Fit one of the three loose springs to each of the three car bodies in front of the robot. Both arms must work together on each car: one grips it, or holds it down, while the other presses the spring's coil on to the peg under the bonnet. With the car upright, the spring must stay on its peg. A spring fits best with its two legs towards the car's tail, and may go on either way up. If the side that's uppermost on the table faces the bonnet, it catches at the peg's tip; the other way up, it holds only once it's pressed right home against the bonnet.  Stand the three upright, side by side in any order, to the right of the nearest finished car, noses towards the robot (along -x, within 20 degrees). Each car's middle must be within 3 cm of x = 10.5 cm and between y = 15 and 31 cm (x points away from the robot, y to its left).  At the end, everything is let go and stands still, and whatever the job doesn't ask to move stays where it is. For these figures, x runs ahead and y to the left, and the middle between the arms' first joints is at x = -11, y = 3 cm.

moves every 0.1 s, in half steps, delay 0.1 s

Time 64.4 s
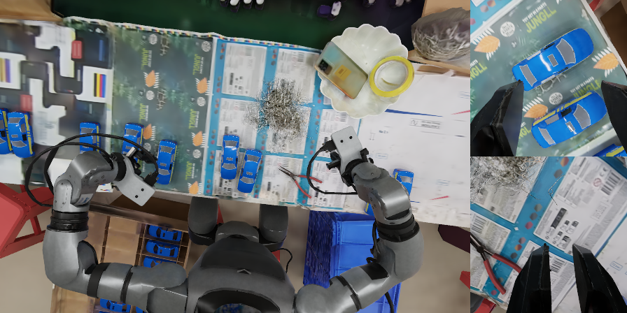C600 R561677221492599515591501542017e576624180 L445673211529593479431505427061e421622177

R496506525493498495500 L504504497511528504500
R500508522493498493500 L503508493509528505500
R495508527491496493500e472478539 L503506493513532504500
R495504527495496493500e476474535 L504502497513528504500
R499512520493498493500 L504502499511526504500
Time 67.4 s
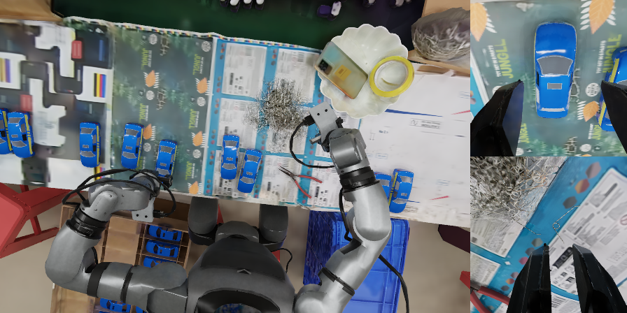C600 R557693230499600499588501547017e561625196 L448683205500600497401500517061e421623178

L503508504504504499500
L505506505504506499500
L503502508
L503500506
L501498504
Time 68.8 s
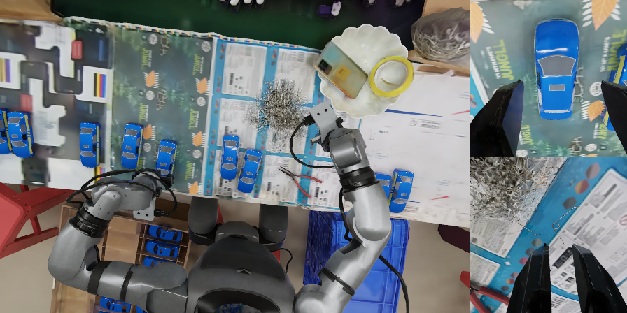C600 R557693230499600499588501547017e560626196 L449685205500600498402501520061e421625178

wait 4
R496510503 L500508500
R493518507498502498500 L500516500500498498500
R493522507 L498520502
R498520502 L494522503
R504514501 L494524501
R501514496 L494524499
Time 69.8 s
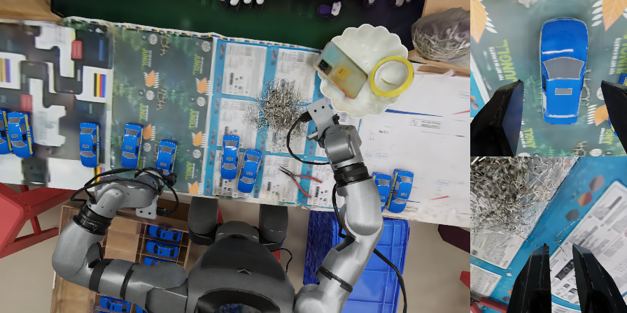C600 R556696232499600499589501546017e558627197 L450688205502600499402502520061e422627178

R501512496 L494522499
R501512496 L494520499
R501510496 L493516497
R501510496 L494514499
R501510496 L493516497
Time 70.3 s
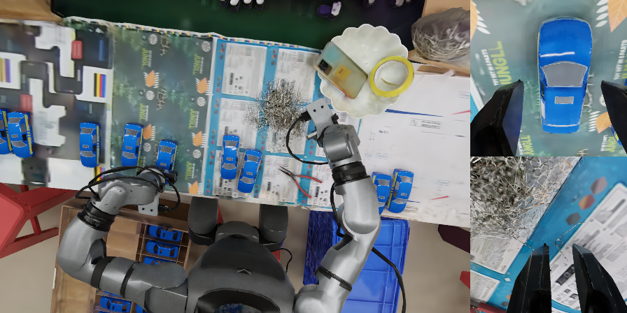C600 R556697232499600499589501546017e557628198 L450691206502600499402502519061e422630178

R501510496 L493516497
R503510493 L493514497
R501510494 L493514497
R501510494 L495516497
R501508496 L493512497
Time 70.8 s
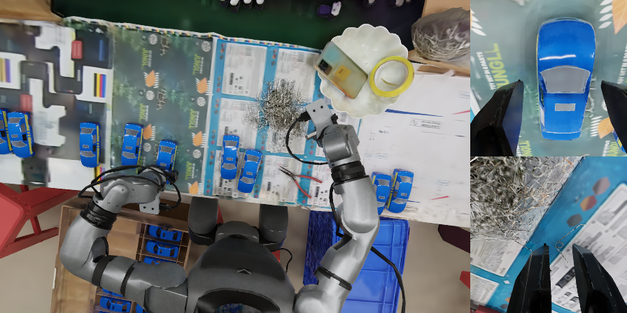C600 R556698231499600499589501546017e557629198 L450694206502600499402502519061e422632178

R501508496 L495512495
R501510496 L493512497
R501510496 L495514497
R501510494 L493514497
R503510493 L493514497
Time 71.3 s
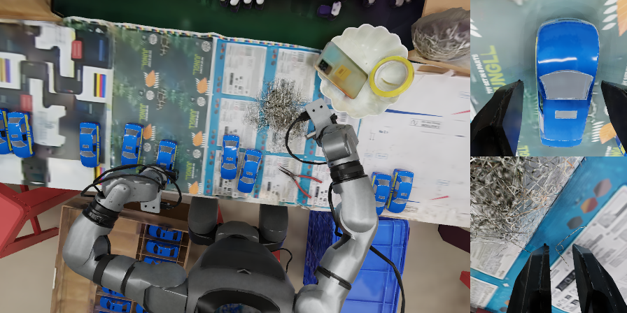C600 R556699232499600499589501546017e557629198 L450695206502600499402502519061e423634178

R501510494 L493514495
R501508496 L495512495
R501508496 L495510495
R503506495 L495506495
R501506494 L495504495
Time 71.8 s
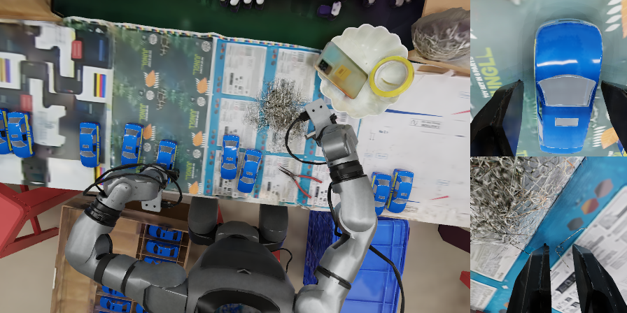C600 R556699232499600499589501546017e556629198 L450697206502600499402502518061e423635178

R501506494 L495504495
R501504496 L495504495
R501504496 L495502497
R501504496
R501504496
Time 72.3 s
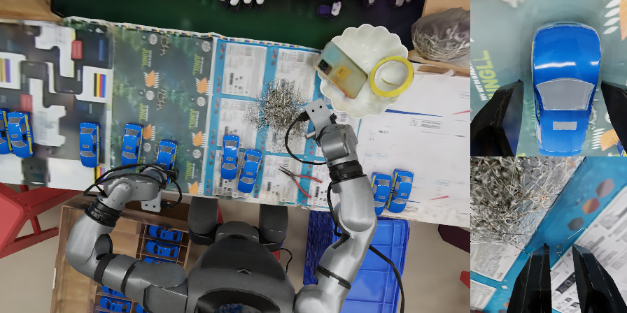C600 R556700231499600499589501546017e556630198 L449697205501600498402501519061e423635178

R501504496
R501504496
R501504496
R501504496500500500483 L500500500500498500460
R501504496500500500483 L500500500500498500460
R497504494498500502494 L500500500500498500460
R497504494 L500500500500498500460
R497502494 L502500500500500500460
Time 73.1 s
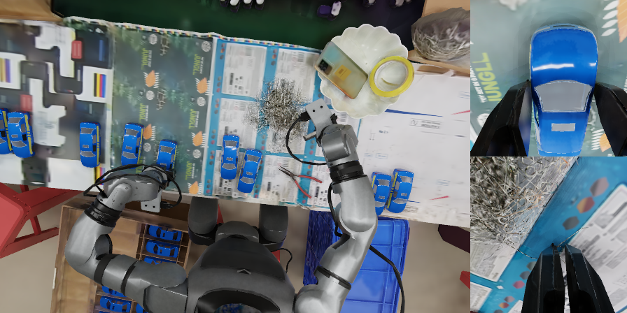C600 R557700232501600500589499546005e557629197 L449697205501600498402501519048e423634178

R495502495
R495480495 L502480500
R493458495501498504496 L502462500
R489458498505496507496 L504454501
R481468507510492512496 L513458506501500494490
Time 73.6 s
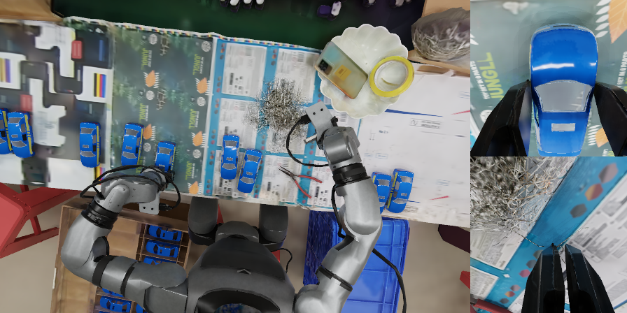C600 R557696229499600498588501547005e559628196 L448693204500600497402500519048e422631178

R479478508510492512496 L514462508501498492490
R481482507510494512496 L509462507501498494490
R481482505512494512496 L507462507501500494490
R481482507513494514496 L509462507501500494490
R479480506515492516496 L520468509500500488490
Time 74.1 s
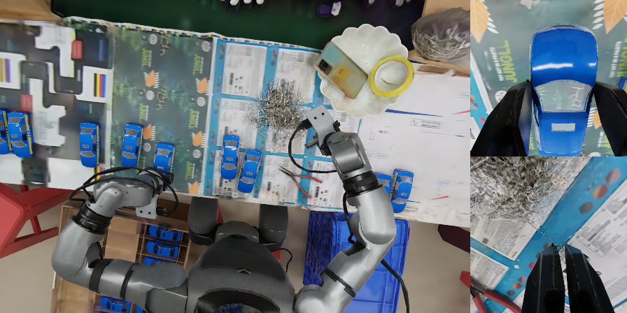C600 R554694228491600503586506551005e565626193 L450686205504600497402505518048e421626178

R473476507518488519496 L526476512499498480490
R470474505518486523496 L533480515498498476490
R473476509516490520496 L524486512499498480490
R471476509516490520496 L528486511498498478490
R471474507518488521496 L528486511496498476490
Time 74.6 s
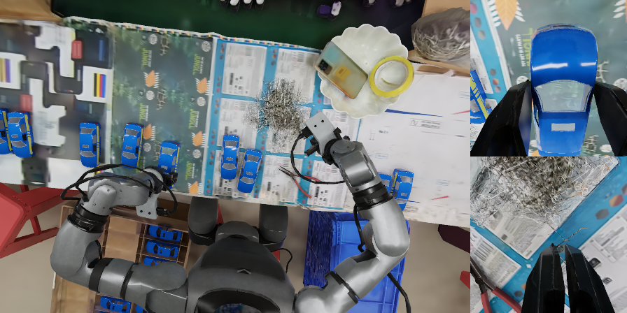C600 R550691227479597509580512558005e571625188 L455682206516599495403517517048e422626179

R470470505520488523496 L535484516495496472490
R473474509517490517496 L524488512499498480490
R473474511517490517496 L526490510497498480490
R471472509518488521496 L528486511498498478490
R473470507520488523496 L535484516498496474490
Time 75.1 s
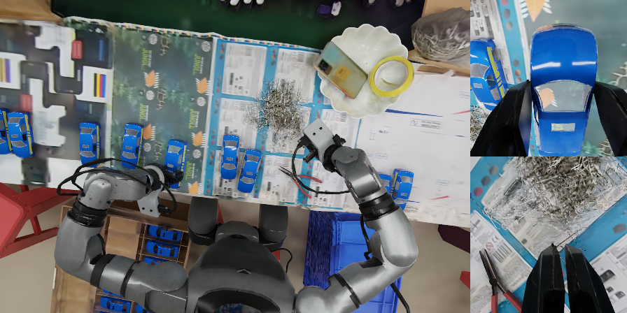C600 R546689225465592515574518565005e574624183 L461680208531595492406532515048e423628181

R477472510517490517496 L524488510497498480490
R477472510517490517496 L527486514499498480490
R477470510518490519496 L528484511496498476490
R475468508520488523496 L537482514495498472490
R479472510517490515496 L528484511498498478490
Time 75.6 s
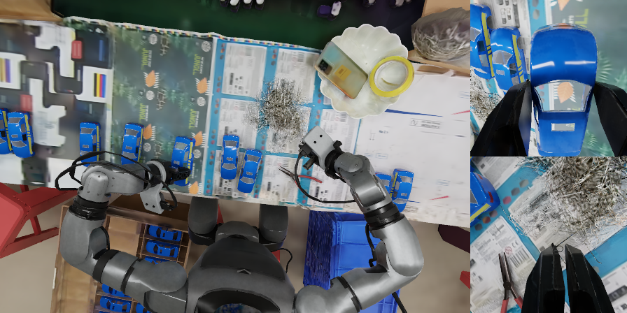C600 R541686224451585519566522572005e577624178 L466678210545589490412546512048e424631183

R479472510519490515496 L526486510499498480490
R479470508520490519496 L528484511498498476490
R477468506522488523496 L535482516497496472490
R480470512519490517496 L527482516499498480490e506500511
R479470510519490515496 L527482514499498480490e504498511
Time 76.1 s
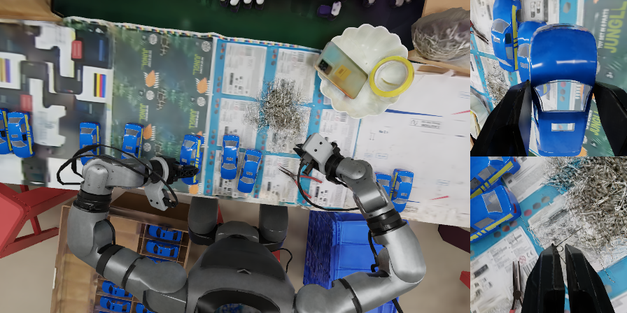C600 R537683223439576522557523579005e579625175 L472676212558580488420559509048e425634185

R479470508519490517496 L527484514498498478490
R476468504520488521496e505516481 L531488515496496474490
R483470509517492515496e504514485 L524486512499498480490
R482468511519490517496 L523484514501498482490
R477464510521488519496 L527482516500498478490
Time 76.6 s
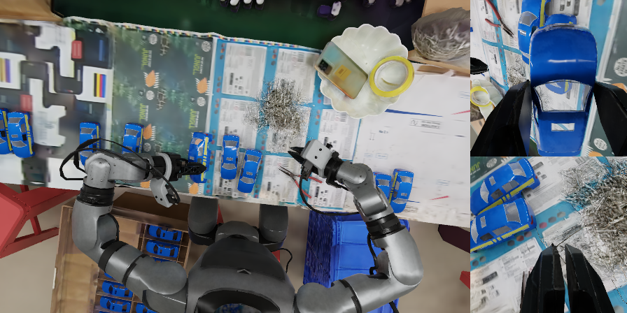C600 R533680221429567523549523584005e579627172 L477675213569571486429570505048e427636187

R475466506522488523496 L533480517498498474490
R483470509517492515496 L523482516501498482490e508502511
R483472507517492517496 L523482514501498482490
R481470505520490519496 L527486514499498480490
R476468502522488523496 L535482516497498472490
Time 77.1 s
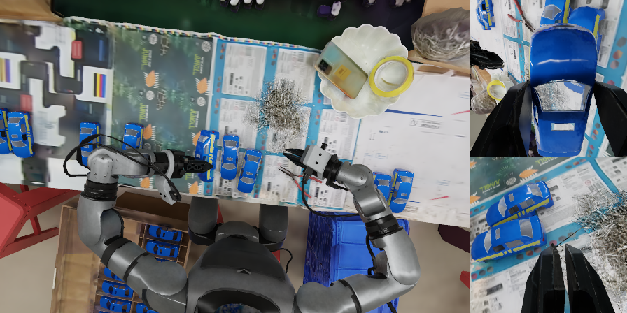C600 R529677220418553523538520590005e579630170 L483672215580558485441581501048e429639188

R483470507517492515496 L525482514499498480490
R483472507517492515496 L523480514501498480490
R480470503518490519496 L527480514500498478490
R476468502520488523496 L533478517499498472490e515508514
R485472505517492515496 L523482514499498480490e506496511
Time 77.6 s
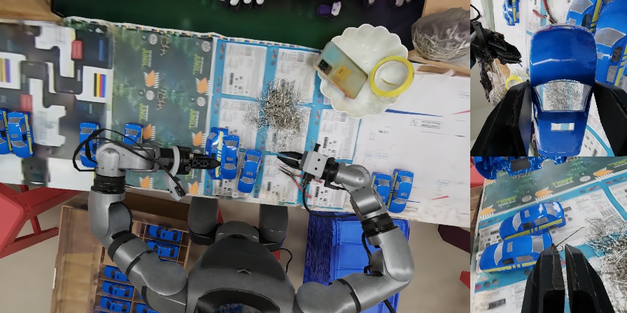C600 R525674219411541520529517594005e579633170 L489670217588545485454589498048e432643190

R487472504517492515496 L520486513499498484490
R484472501518490519496 L527484514499498480490
R478470500520488523496 L533480517498498474490
R487474504517494515496 L525482514499498480490
R489474504517494515496 L522480512501498480490e508500511
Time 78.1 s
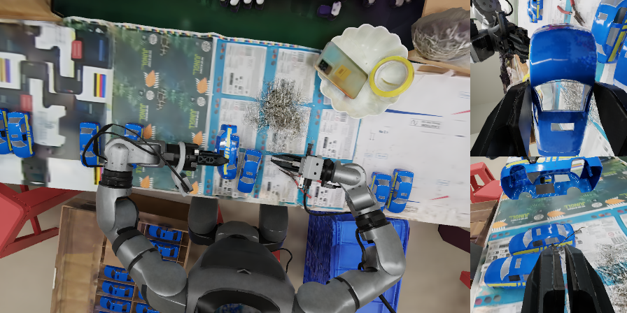C600 R521671218405527516520511597005e577637170 L494669218593533485466594494048e435645192

R486472500515492518496 L525478514500498478490e508498511
R482472501518490521496 L528482511500498478490
R486474502515492518496 L526484510499500482490
R488476502515494516496 L524484512499498482490
R490476502513494514496 L522484512499498482490
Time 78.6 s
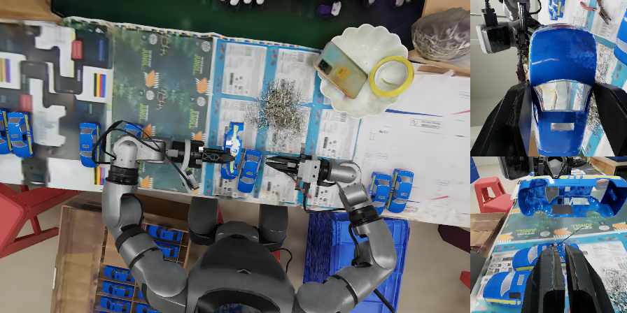C600 R517668216402515511512505599005e574641171 L498667220597520487479597492048e437646193

R488474500513494516496 L522480510501500482490e508496513
R488476502513496514496 L520482509501500484490e506490513
R490476504513496514496 L520486509500500486490
R493478505510498512496 L517486505500500488490
R495478505508500509496 L515486506502500489490
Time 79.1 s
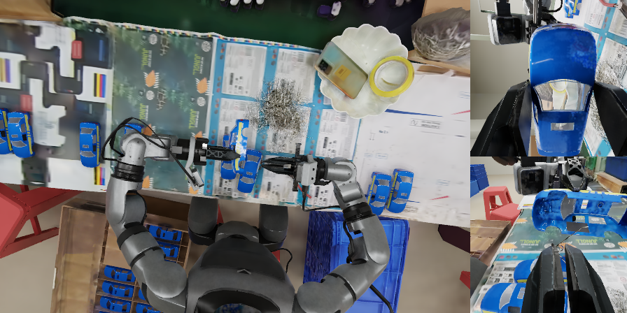C600 R514666215400507506506500600005e573644172 L502665221599510488489599489048e439646195

R493478507507500507496 L511488506503500491490
R493478505505500507496 L511488504503502491490e502490510
R493478507505500507496 L509488507501500494490e500486510
R491478508505502507496 L509490505501500496490
R489476508505500507496 L513484502501502492490
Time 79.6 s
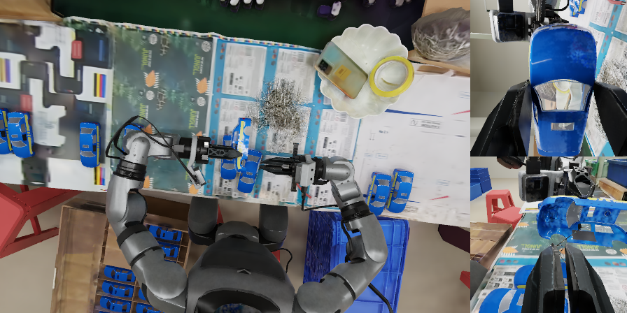C600 R513665215400505505505499600005e572645172 L502666222599508488491599489048e439646196

R491476506505500507496 L511480504502502489490
R491478506505500505496 L511482504503502491490
R491478506505500505496 L509488505503500493490
R491478506505502505496 L511486504503500493490
R491480506505500505496e496506499 L511486504503500491490e504490510
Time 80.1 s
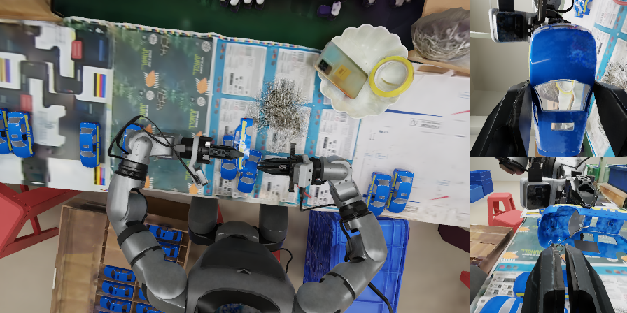C600 R511663215400503504504498600005e572645172 L503664222599504488494599489048e440646196

R489480506505500505496e496508499 L511486504501502492490e504488510
R493482505505500505496 L511486502501502494490
R497484505505500503496 L509484505501500492490
R499486504 L507484505503500493490
R499488504 L507486503503500493490
